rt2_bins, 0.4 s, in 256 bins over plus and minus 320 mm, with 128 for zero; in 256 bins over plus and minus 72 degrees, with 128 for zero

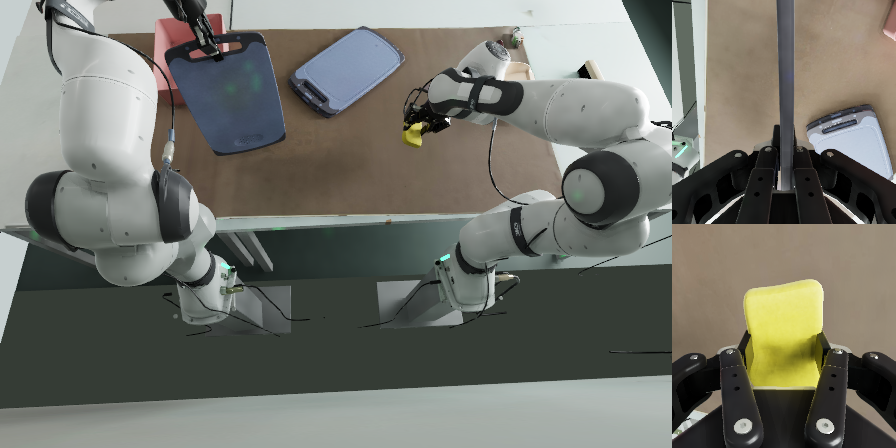R 374 -255 103, 6 37 -93, -15 -92 -37, 51. L 394 264 396, -4 -18 -98, 97 24 -8, 8. Camera -289 23 1041, 36 -2 -93, -4 -100 1

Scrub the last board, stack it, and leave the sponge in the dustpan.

0 128 128 128 128 128 128 222 127 129 107 112 169 155 254
